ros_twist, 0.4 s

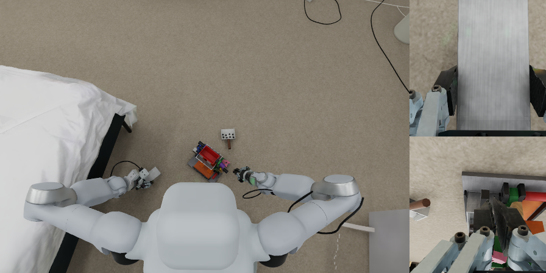R 346 -182 87, 38 45 -81, -79 61 -4, 7. L 302 302 65, 32 -37 -87, -75 -66 0, 56. Camera 43 -14 1495, 34 0 -94, 1 -100 0

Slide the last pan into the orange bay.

right_twist: {linear: {x: -0.032, y: 0.046, z: 0.200}, angular: {x: 0.06, y: 0.04, z: 0.23}}
right_gripper: {position: 0.081}
left_twist: {linear: {x: 0.027, y: -0.112, z: 0.153}, angular: {x: -0.06, y: 0.09, z: -0.62}}
left_gripper: {position: 0.043}
